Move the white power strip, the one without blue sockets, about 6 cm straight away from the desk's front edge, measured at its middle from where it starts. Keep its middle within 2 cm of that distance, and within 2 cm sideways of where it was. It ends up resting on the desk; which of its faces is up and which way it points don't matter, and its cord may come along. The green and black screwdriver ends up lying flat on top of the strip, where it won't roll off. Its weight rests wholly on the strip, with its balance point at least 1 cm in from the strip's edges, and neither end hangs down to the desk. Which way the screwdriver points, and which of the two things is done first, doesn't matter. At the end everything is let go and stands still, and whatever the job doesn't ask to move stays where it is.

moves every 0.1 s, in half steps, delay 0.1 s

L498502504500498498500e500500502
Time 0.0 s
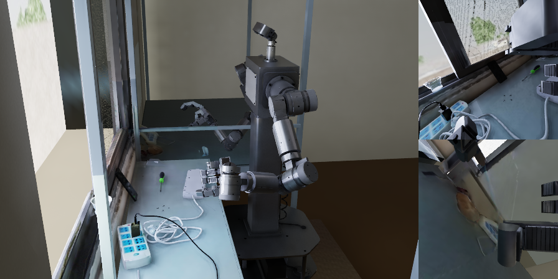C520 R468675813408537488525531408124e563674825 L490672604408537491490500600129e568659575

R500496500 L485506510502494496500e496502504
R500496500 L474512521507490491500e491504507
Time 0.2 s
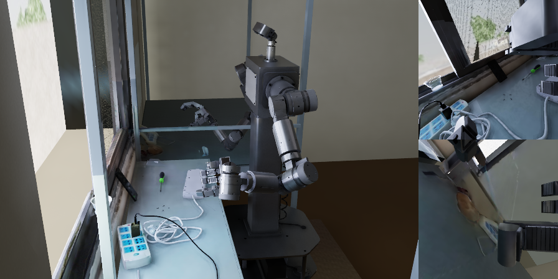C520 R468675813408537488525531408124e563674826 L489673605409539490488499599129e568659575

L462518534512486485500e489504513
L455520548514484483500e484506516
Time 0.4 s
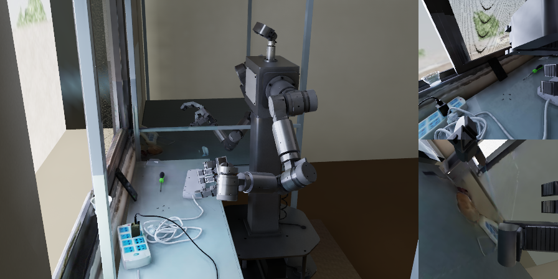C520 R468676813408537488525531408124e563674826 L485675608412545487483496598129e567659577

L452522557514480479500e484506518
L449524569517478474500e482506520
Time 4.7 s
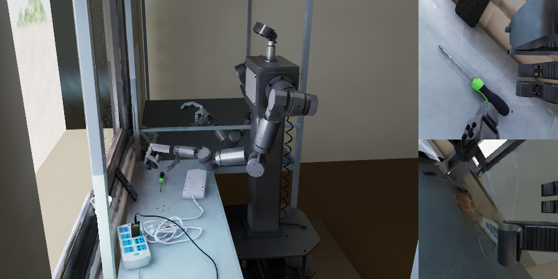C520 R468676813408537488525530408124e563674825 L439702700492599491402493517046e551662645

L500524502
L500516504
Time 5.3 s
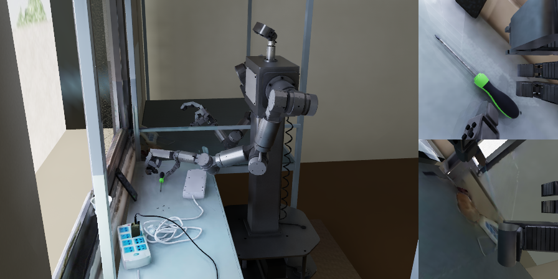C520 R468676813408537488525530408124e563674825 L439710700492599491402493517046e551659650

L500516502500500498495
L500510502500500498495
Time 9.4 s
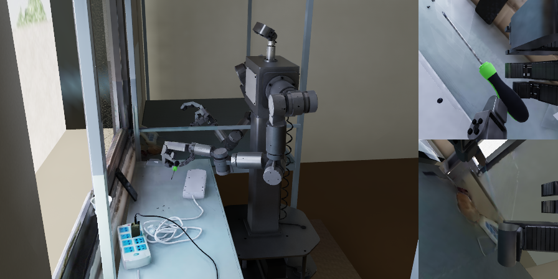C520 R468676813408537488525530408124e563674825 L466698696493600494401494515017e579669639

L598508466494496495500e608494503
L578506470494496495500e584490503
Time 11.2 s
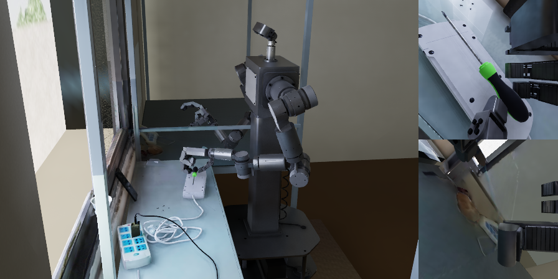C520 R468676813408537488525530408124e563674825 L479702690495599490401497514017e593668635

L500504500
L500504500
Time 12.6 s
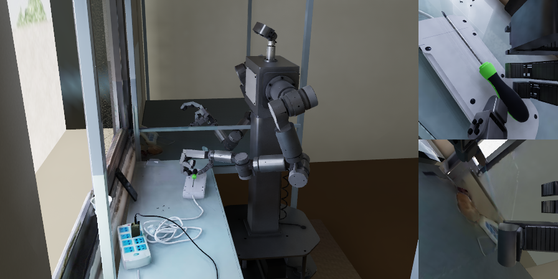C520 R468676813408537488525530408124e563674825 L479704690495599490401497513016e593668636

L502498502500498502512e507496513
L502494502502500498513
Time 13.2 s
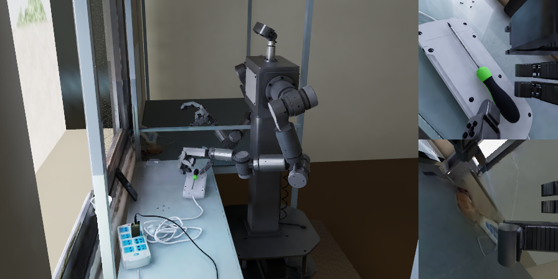C520 R468676813408537488525530408124e563674825 L480700691496600492401497513054e592669634

L498480496496500504540
L500480500498500500540e514488538
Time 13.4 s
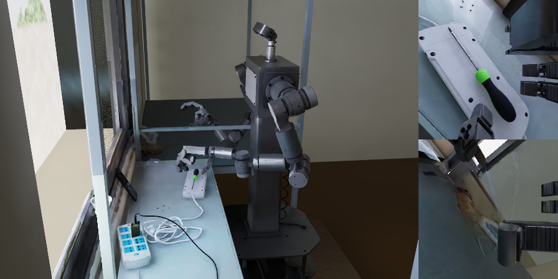C520 R468676813408537488525530408124e563674825 L480698691496600492401497513087e594668637

L498480498498500502540
L498488498498500502526
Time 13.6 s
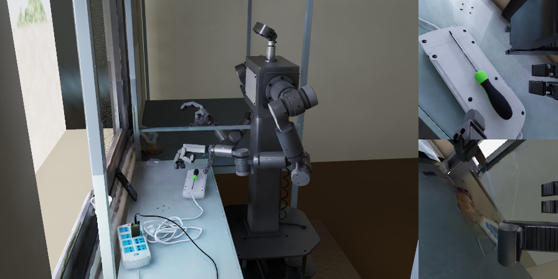C520 R468676813408537488525530408124e563674825 L480697691495599491401496513112e594667639

L500496500500500500510e505496513
hold
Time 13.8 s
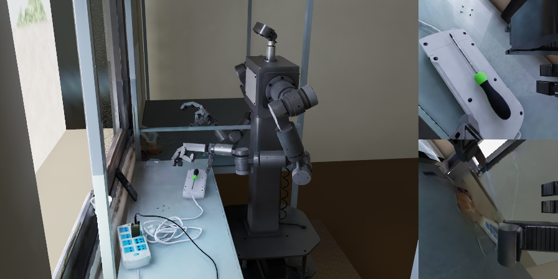C520 R468676813408537488525530408124e563674825 L480696691496600491401497513121e595667640

hold
hold
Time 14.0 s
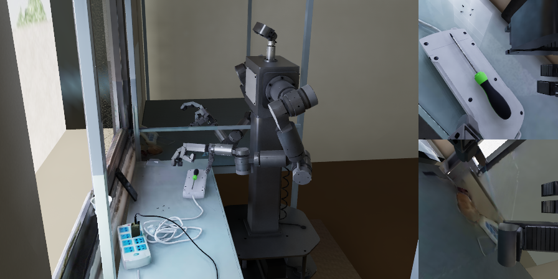C520 R468676813408537488525530408124e563674825 L480697691496600491401497513121e595667640

hold
hold
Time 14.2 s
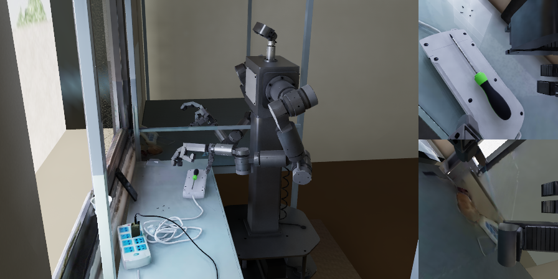C520 R468676813408537488525530408124e563674825 L480696690495599491401497513121e595667640

hold
hold
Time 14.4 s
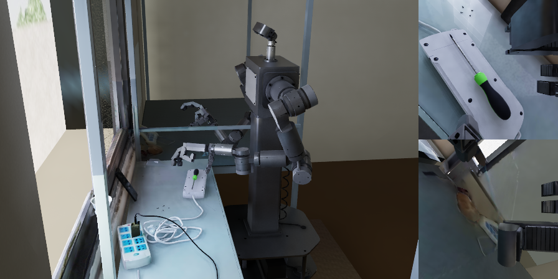C520 R468676813408537488525530408124e563674825 L480696690495599491401496513121e595667641

L505502490502498500500
L510504479506498499500
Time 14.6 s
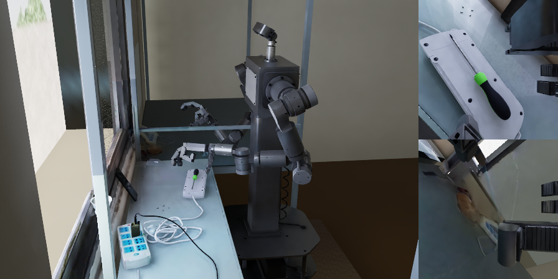C520 R468676813408537488525530408124e563674825 L480696690495600491401496512121e595667639

L510504483
L510506483504500496500
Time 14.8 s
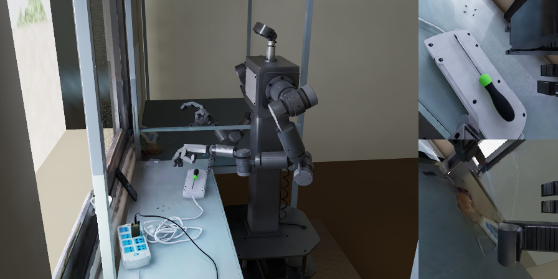C520 R468676813408537488525530408124e563674825 L481697687496600493401497512121e596667637

L512506479507498495500
L508504485
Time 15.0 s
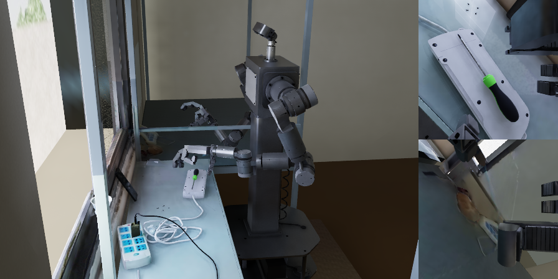C520 R468676813408537488525530408124e563674825 L482697685498600496401498511121e597668636

L507510487504500498500
L510516483506500499500
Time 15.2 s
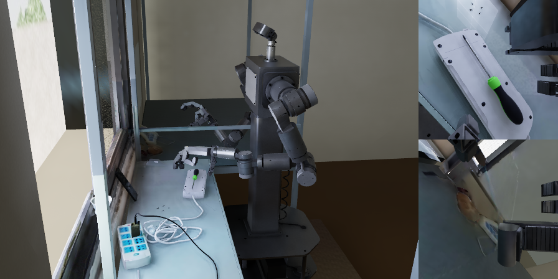C520 R468676813408537488525530408124e563674825 L483699683498600498401499511121e598668633

L507512487
L504516496
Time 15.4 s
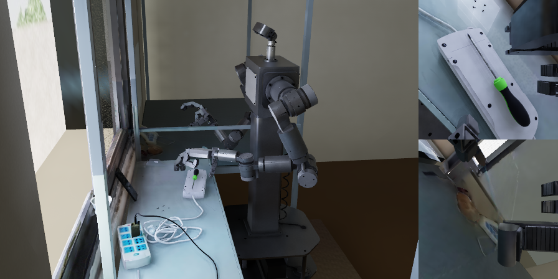C520 R468676813408537488525530408124e563674825 L484700682499600499401499511121e599668631

L502524498
L500518500
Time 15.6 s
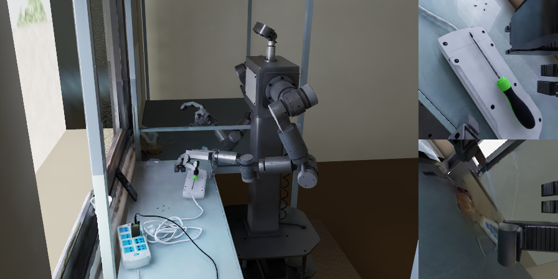C520 R468676813408537488525530408124e563674825 L484703682499600498401499511121e599668631

L500518502
L500524500
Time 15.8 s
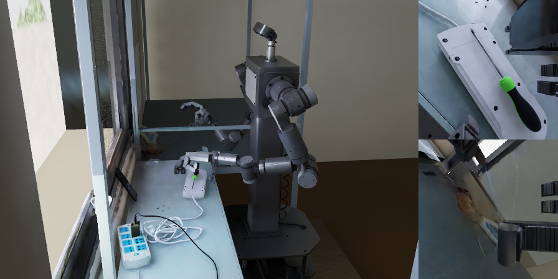C520 R468676813408537488525530408124e563674825 L484704682498600498401498511121e599668632

L500518502
L500510502502498498479
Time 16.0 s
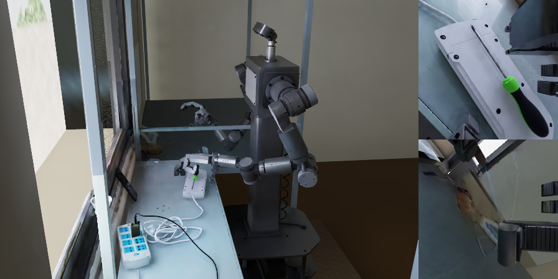C520 R468676813408537488525530408124e563674825 L484706682499600499401499511110e599668634

L500510500502498498479
L502508500500500500486
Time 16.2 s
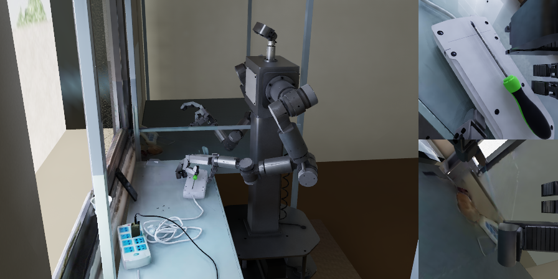C520 R468676813408537488525530408124e563674825 L484707682499600499401499510100e599667634

L502506500500500500481
L498504500
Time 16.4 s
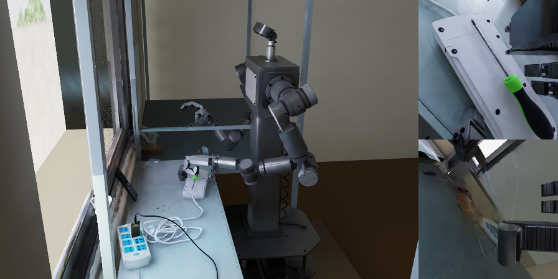C520 R468676813408537488525530408124e563674825 L484707682499600499401499510089e599667635

L494500499
L490500499
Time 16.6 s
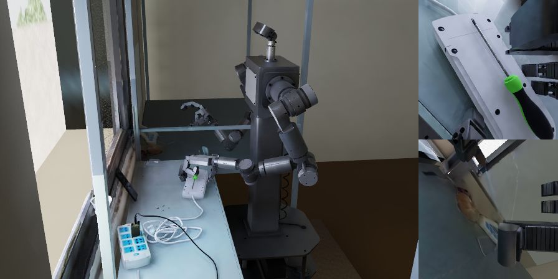C520 R468676813408537488525530408124e563674825 L483707683499600500401499510089e598667635

L484502498
L480502496
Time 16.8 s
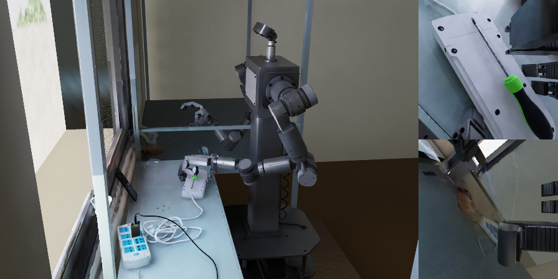C520 R468676813408537488525530408124e563674825 L482707683499600501401499510089e597668635

L477500494
L473500493
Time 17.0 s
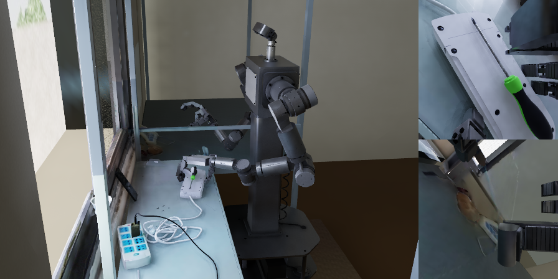C520 R468676813408537488525530408124e563674825 L479707682499600501401499510089e594669634

L472500495
L482500496
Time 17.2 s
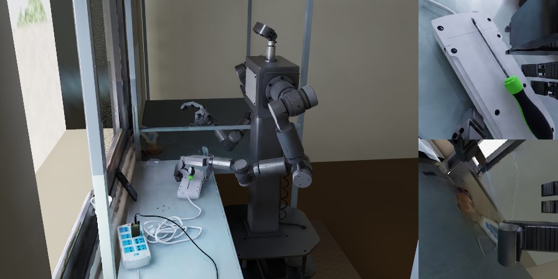C520 R468676813408537488525530408124e563674825 L477707682499600501401499510089e592669634

L482500496
L476500496
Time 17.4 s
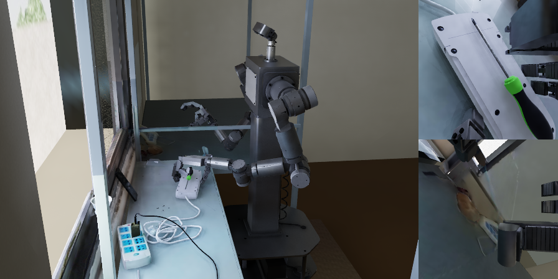C520 R468676813408537488525530408124e563674825 L475707682499600501401499510090e590670633

L482500496
L482500496
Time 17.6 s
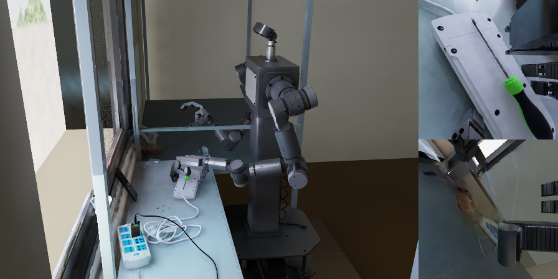C520 R468676813408537488525530408124e563674825 L473707681499600501401499510090e588670633

L478500496
L478500496
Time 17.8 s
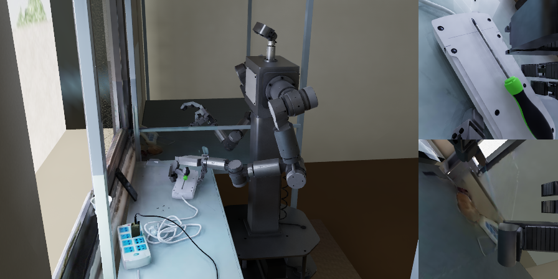C520 R468676813408537488525530408124e563674825 L470707681499600501401499510090e585670633

L480500496
L488500497500500500511
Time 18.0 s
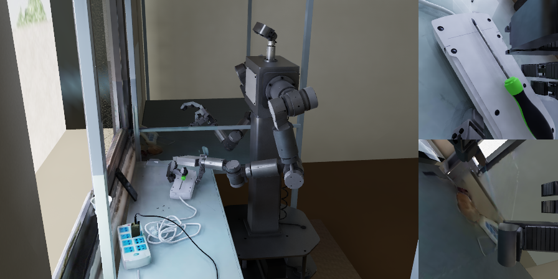C520 R468676813408537488525530408124e563674825 L469707681499600501401499510090e584671633

L492500497500500500511
L496498498498500500531
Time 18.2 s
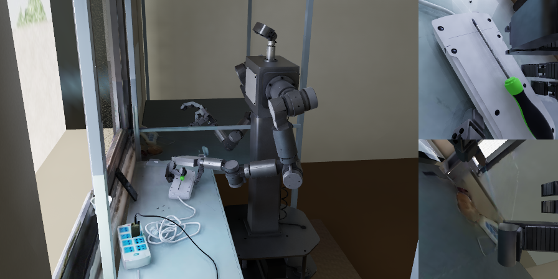C520 R468676813408537488525530408124e563674825 L468708680500600501401500510099e583671632

L500496498498500502526
L500486500500500502517
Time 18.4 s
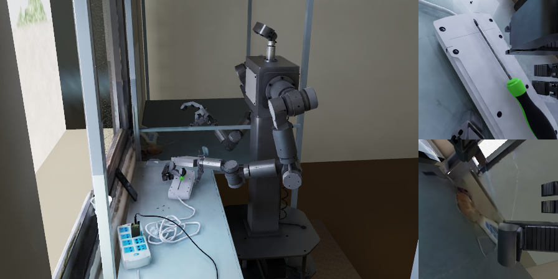C520 R468676813408537488525530408124e563674825 L467707679499600499401499510112e583671632

L500476502502500500510
L500474498498500500505
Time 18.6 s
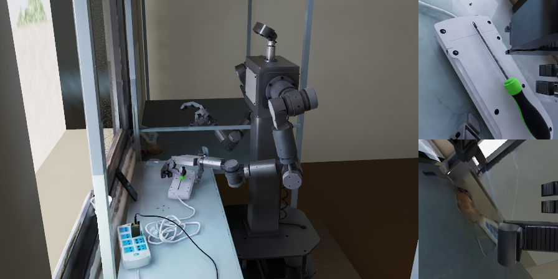C520 R468676813408537488525530408124e563674825 L468705680500600501400500510120e583671630

L498472498
L498474498
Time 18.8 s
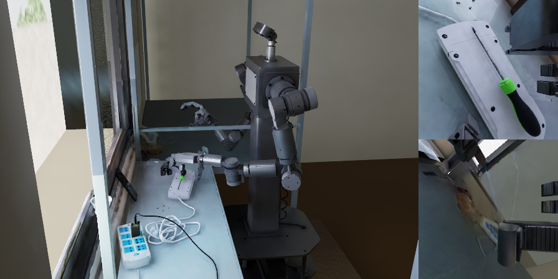C520 R468675813408537488525530408124e563674825 L468701680500600501400500510121e582671628

L500474498
L500478498
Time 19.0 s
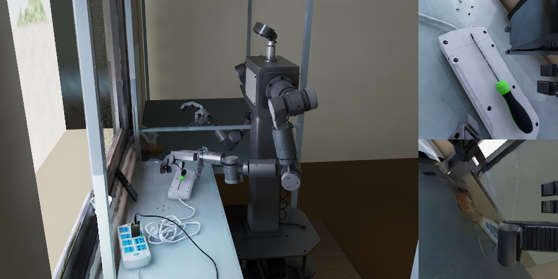C520 R468675813408537488525530408124e563674825 L468699680500600500400500510121e582671628

L500478498
L500474500
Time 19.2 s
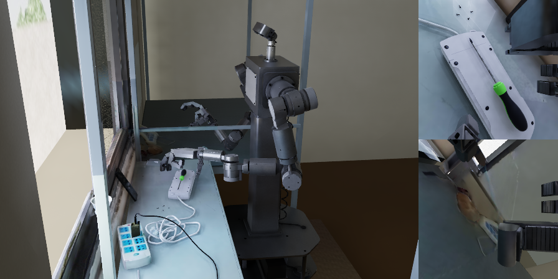C520 R468675813408537488525530408124e563674825 L468696680500600500400500510121e582671630

L498474500
L500474500
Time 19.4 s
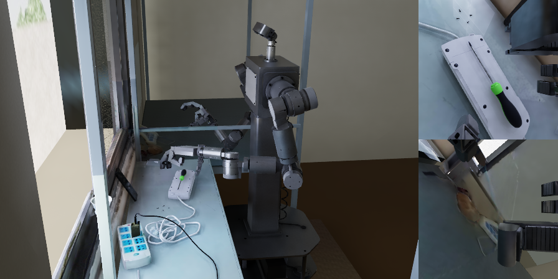C520 R468675813408537488525530408124e563674825 L468693680499600500400499510121e583671632

L500472500
L500482500
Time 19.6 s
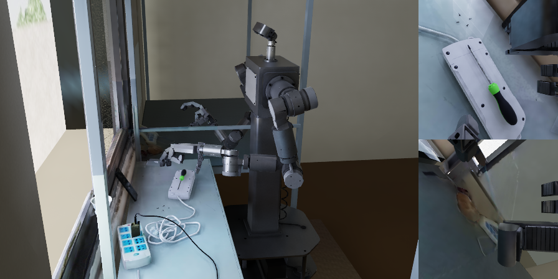C520 R468675813408537488525530408124e563674825 L468690680499600500400499510121e583670635

L500494500
hold
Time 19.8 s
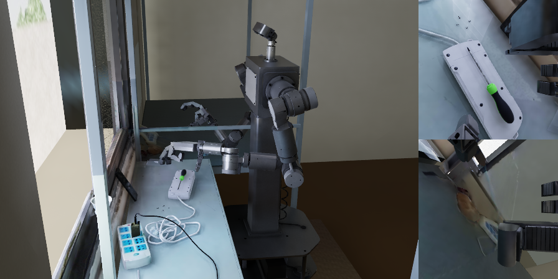C520 R468675813408537488525530408124e563674825 L468689680499600500400499510121e583670636

hold
hold
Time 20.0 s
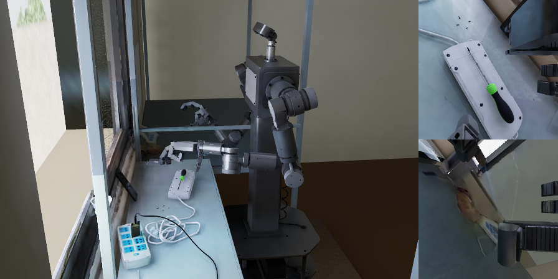C520 R468675813408537488525530408124e563674825 L468689680499600500400499510121e583670636

hold
hold
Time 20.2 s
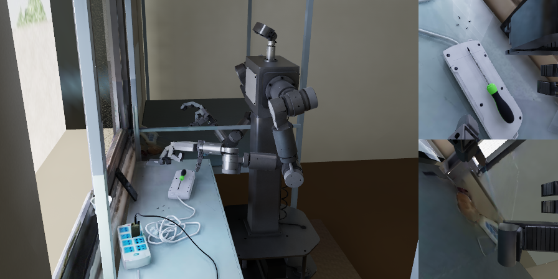C520 R468675813408537488525530408124e563674825 L468689680499600500400499510121e583670636

hold
hold
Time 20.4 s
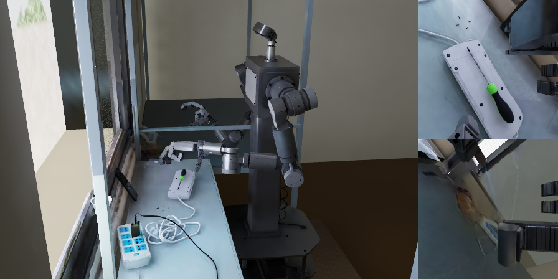C520 R468675813408537488525530408124e563674825 L468689680499600500400499510121e583670636

hold
hold
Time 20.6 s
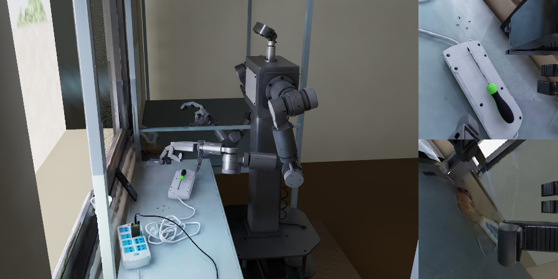C520 R468675813408537488525530408124e563674825 L468689680499600500400499510121e583670636

hold
hold
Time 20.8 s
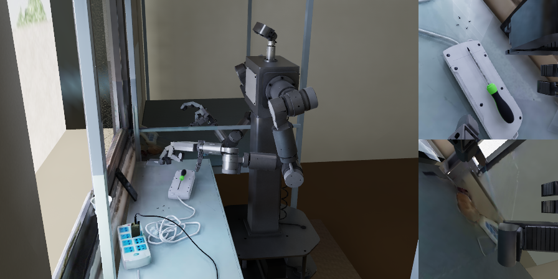C520 R468675813408537488525530408124e563674825 L468689680499600500400499510121e583670636

hold
hold
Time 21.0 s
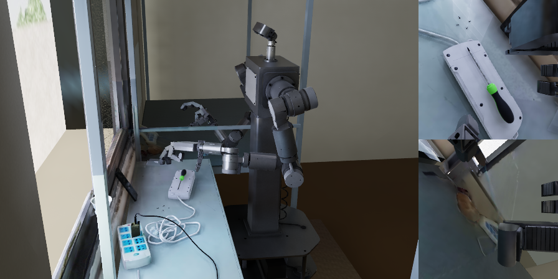C520 R468675813408537488525530408124e563674825 L468689680499600500400499510121e583670636

done
